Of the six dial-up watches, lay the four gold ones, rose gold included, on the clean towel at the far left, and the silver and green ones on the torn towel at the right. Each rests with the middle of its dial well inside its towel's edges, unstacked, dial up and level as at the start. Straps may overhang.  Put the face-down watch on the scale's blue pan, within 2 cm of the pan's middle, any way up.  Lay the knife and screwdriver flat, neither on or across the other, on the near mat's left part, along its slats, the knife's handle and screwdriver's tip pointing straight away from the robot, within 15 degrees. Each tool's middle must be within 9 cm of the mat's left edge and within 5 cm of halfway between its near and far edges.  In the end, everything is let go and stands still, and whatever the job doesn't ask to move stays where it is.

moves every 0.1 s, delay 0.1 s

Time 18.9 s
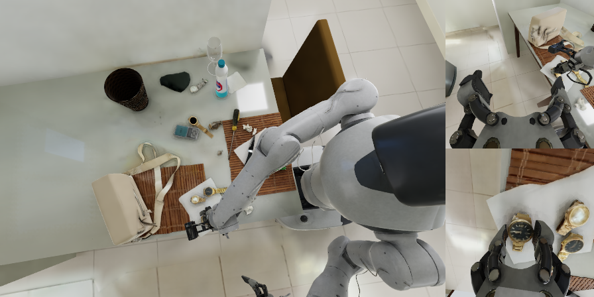C577 R478752223465593488468500595052e544661288 L507696168405528514515501599121e621724193

R501500500501500500511
R501488500500500500509
R501476500
R497457505
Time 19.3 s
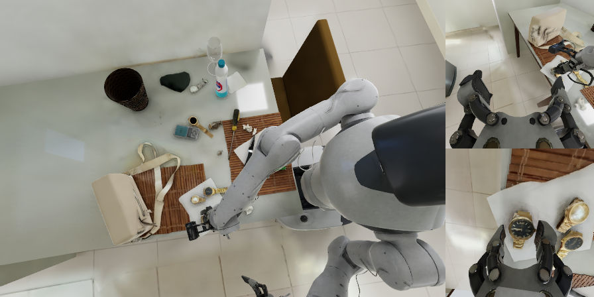C577 R479750223465593488468500595062e543658290 L507696168405528514515501599121e621724193

R497447510e490464525
R497460535500499502500e483465549
R500479555
R500492571499499501493
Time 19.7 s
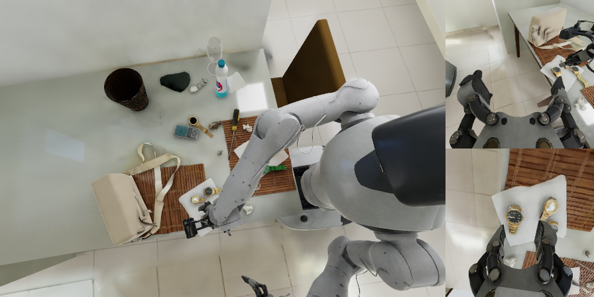C577 R479735231464592488467499594062e539646302 L507696168405528514515501599121e621724193

R498494571499499502493
R500498572499499501491
R500499573499499501494
R500498573500500501493
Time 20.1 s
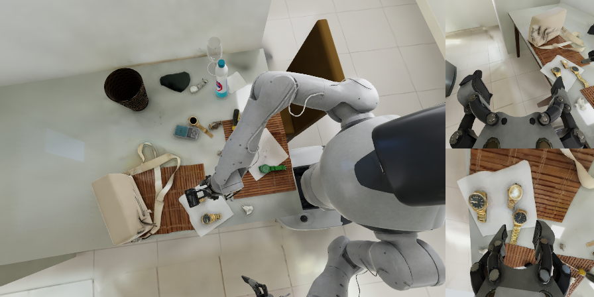C577 R479733259462591485464500593053e537637328 L507696168405528514515501599121e621724193

R500498572500500501495e515498565
R500498572499499502494e519502565
R501499572
R501499572499500501493
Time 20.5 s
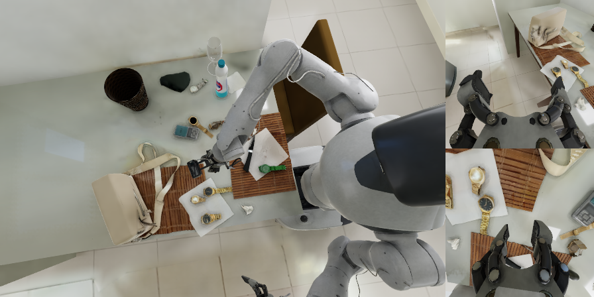C577 R480733286460590483461500592046e543635353 L507696168405528514515501599121e621724193

R500498572499500501495
R501499572499500501493e536510551
R500499573e539515549
R502505568499501501494
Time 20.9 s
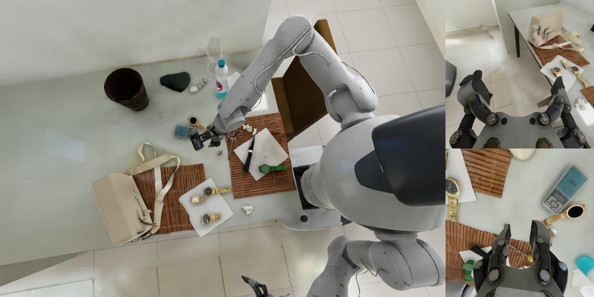C577 R480732314459589482458500591038e555636372 L507696168405528514515501599121e621724193

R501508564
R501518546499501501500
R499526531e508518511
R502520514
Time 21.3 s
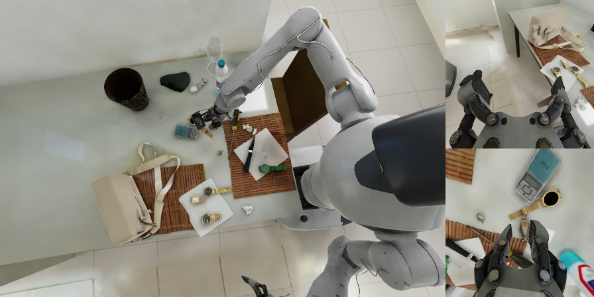C577 R480737334457588480458500591034e566641383 L507696168405528514515501599121e621724193

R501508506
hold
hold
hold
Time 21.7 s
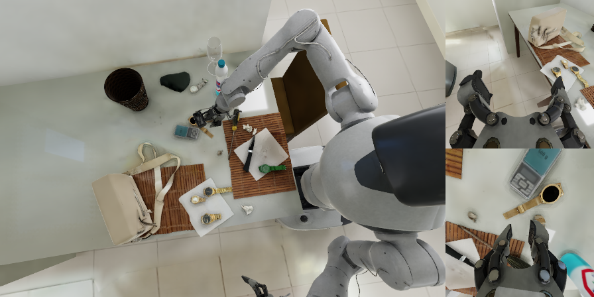C577 R481740337458588480458500591034e566644384 L507696168405528514515501599121e621724193

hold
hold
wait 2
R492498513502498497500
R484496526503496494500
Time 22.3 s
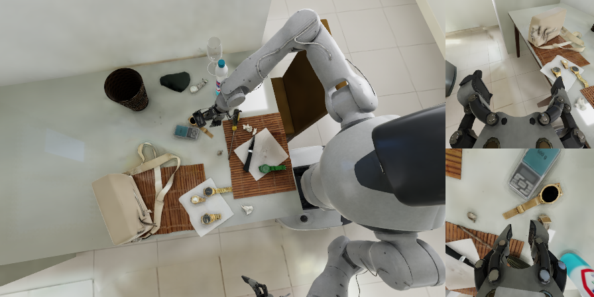C577 R480740337459589480457500590034e566644383 L507696168405528514515501599121e621724193

R478501534504496495500
R479509533504496495500
R489521520503498496500
R495527508
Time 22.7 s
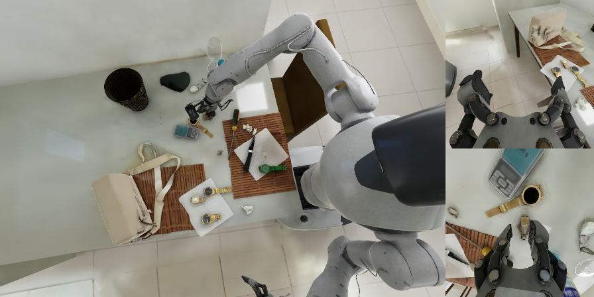C577 R473742349466592481452500588034e561644379 L507696168405528514515501599121e621724193

R502525500e494514497
R502519500e497512499
R501510500499501500466
R501505501500501500466
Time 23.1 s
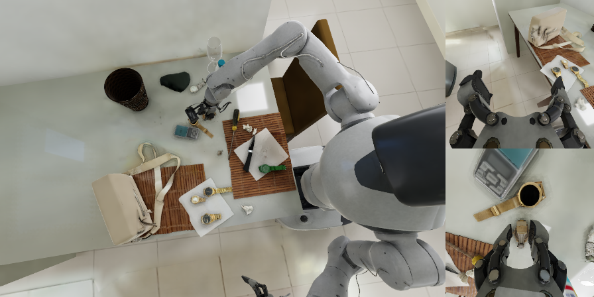C577 R473750349467593482452500588028e558648378 L507696168405528514515501599121e621724193

R500501501500501500479
R500500500500500500481
R500494500500500500481
R500487500500500500481
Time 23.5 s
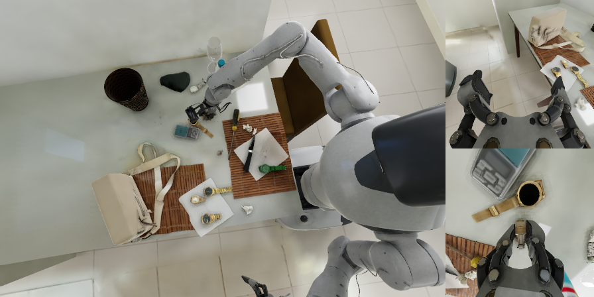C577 R473750349467593482452500588020e558648378 L507696168405528514515501599121e621724193

R499476501
R499469501
R499467501
R499469500
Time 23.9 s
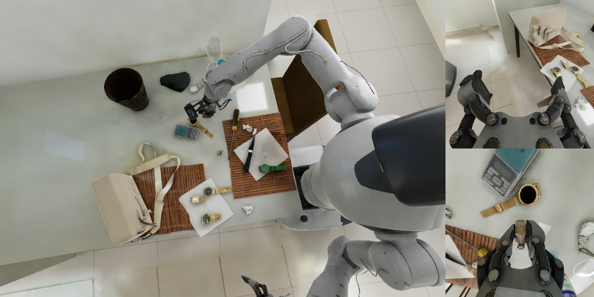C577 R473742349468593482452500588020e560645379 L507696168405528514515501599121e621724193

R499481500
R498493500
hold
Re502504502
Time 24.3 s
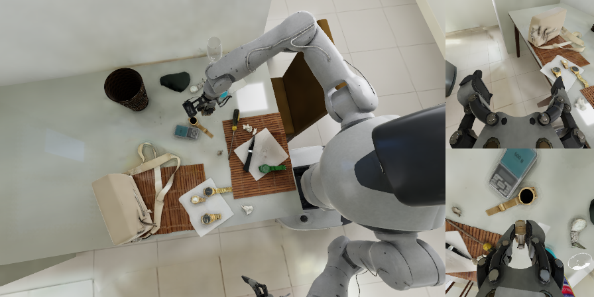C577 R473735349467593482452500588020e562643381 L507696168405528514515501599121e621724193

hold
R487498494500506500490
R473496488500511500490
R454492476500516500490
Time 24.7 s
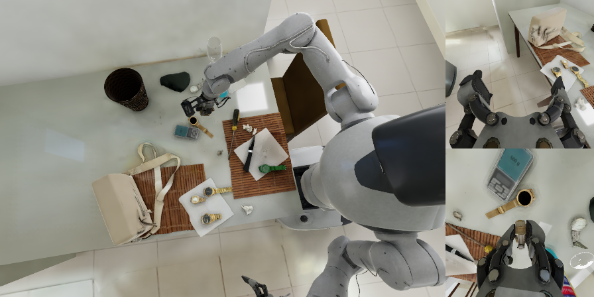C577 R469735349466593484458500591020e559644378 L507696168405528514515501599121e621724193

R443491470501521500490
R437491465501522500490
R437493463500522500490e455528429
R452510471501517500490e466538435
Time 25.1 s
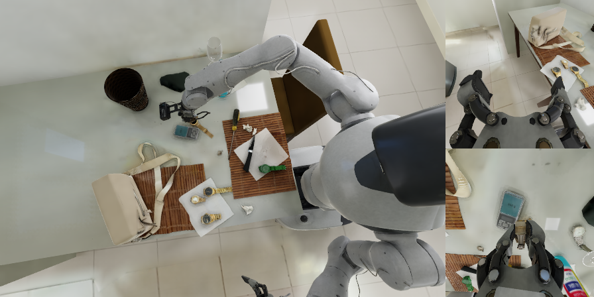C577 R447731340463593496489500599020e544647359 L507696168405528514515501599121e621724193

R469527475499512500490
R489536488500506498490
R498533494
R502527499
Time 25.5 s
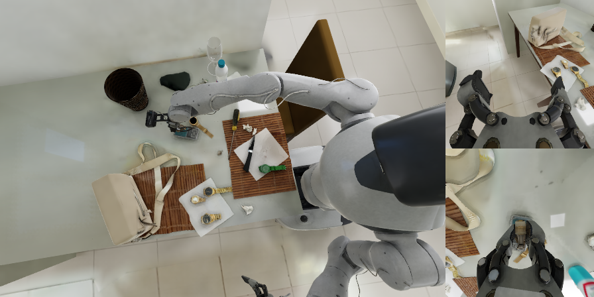C577 R435738332462593501503500600020e535660339 L507696168405528514515501599121e621724193

R502521500
R502512499
R502506499
R501502499
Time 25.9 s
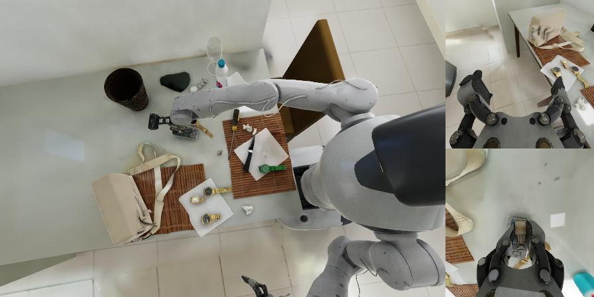C577 R435745332463593502503499600020e535665336 L507696168405528514515501599121e621724193

R501502499
R502502499
R502503499
R501502501
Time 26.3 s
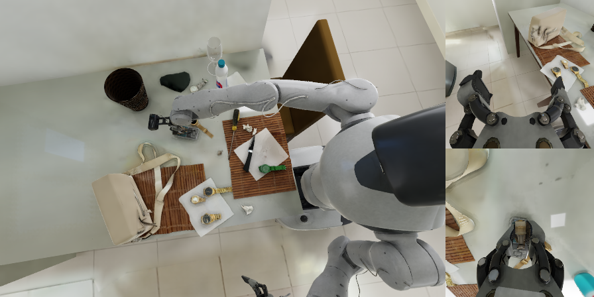C577 R435745332463593501503500600020e535665336 L507696168405528514515501599121e621724193

hold
hold
hold
R501500499500500500514
R501500499500500500511
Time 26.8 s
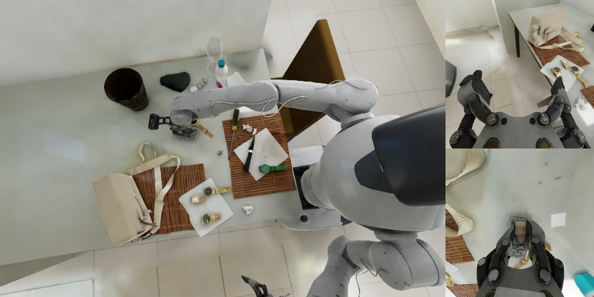C577 R435745332463593501503500600020e535665336 L507696168405528514515501599121e621724193

R499487501500500500509
R499475502
R501459500500502501500
R504449499500504501500
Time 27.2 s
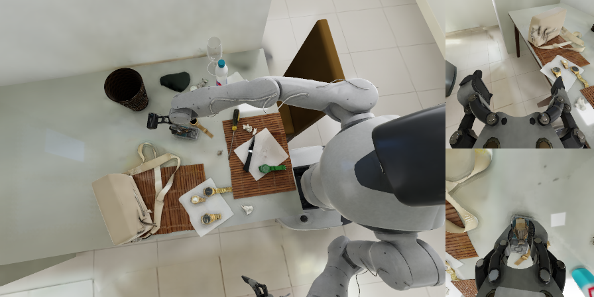C577 R436739332463593502504500600029e535661338 L507696168405528514515501599121e621724193

R517462488499517501506
R531481478498529502506
R542500477496530500510
R544507489496531498507
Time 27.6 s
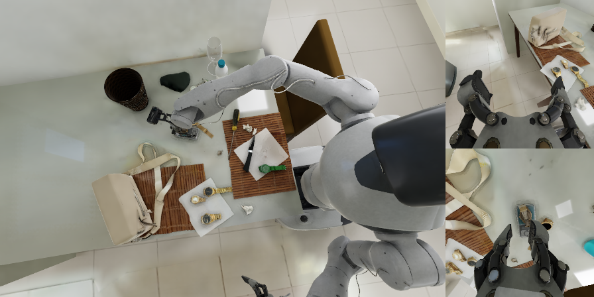C577 R444727327463592512535501594035e538649347 L507696168405528514515501599121e621724193

R537515519494531495512
R534519546494532494509
R521520561495535496512e505486507
R510521562496536497508
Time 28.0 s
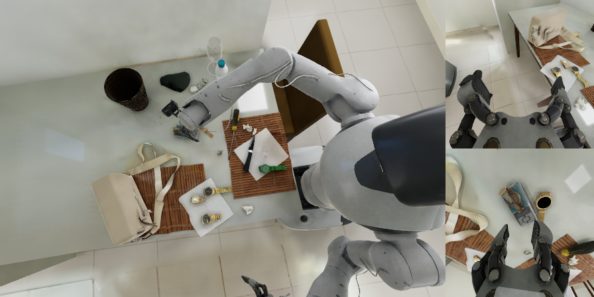C577 R456733333474596515570508571049e540644351 L507696168405528514515501599121e621724193

R502525543500524499506
R501532521500512499500e493516490
R505524505500504498500e495508490
R503508504
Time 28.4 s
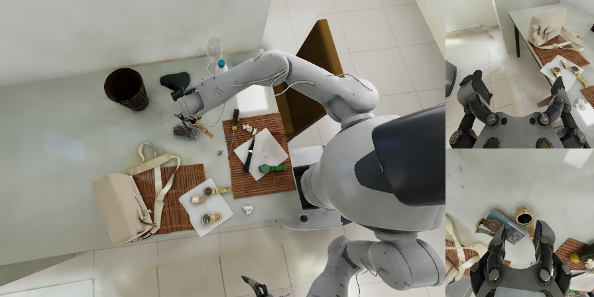C577 R457743347481596518588509547056e539647351 L507696168405528514515501599121e621724193

R502501501
R502501501
R503502501
R503501501
R502501500
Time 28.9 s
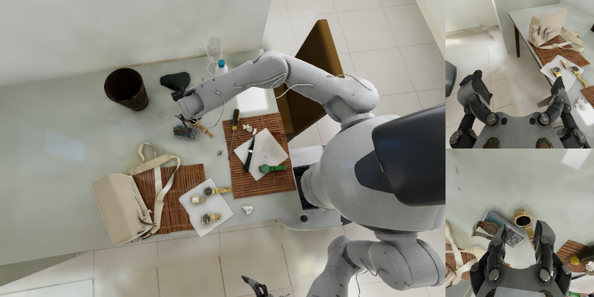C577 R458744347481596519588508547056e539647349 L507696168405528514515501599121e621724193

hold
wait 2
R500510500
R501519500
R502522499
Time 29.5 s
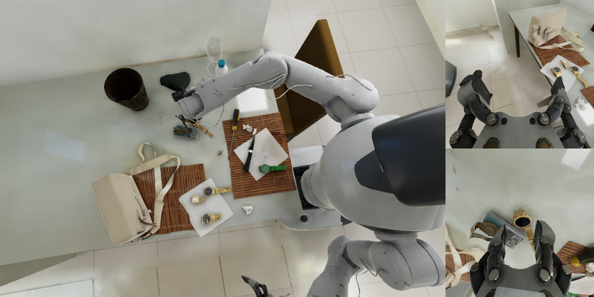C577 R458746348481596520588508547056e538648349 L507696168405528514515501599121e621724193

R501519498500501500500
R500515498e496505488
R500513498e496503487
R500507501501499499471
